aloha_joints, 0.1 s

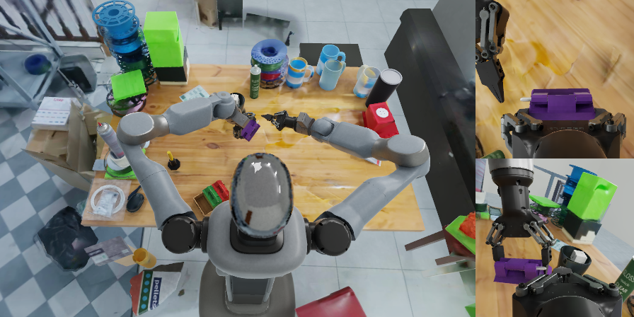R joints -134 -41 77 94 71 19 -11, 603 -55 198, 49 80 -35, 86 -39 33, 0. L joints 134 59 -94 -88 -23 7 46, 569 5 132, 23 -38 -90, -69 58 -43, 94. Camera -190 39 1229, 48 2 -88, 2 -100 -1
[2.338, 1.033, -1.647, -1.537, -0.410, 0.118, 0.812, 0.91, -2.341, -0.712, 1.341, 1.635, 1.245, 0.335, -0.200, 0.00]

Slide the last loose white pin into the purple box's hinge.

[2.338, 1.033, -1.647, -1.537, -0.410, 0.118, 0.812, 0.51, -2.347, -0.716, 1.339, 1.647, 1.238, 0.336, -0.181, 0.00]
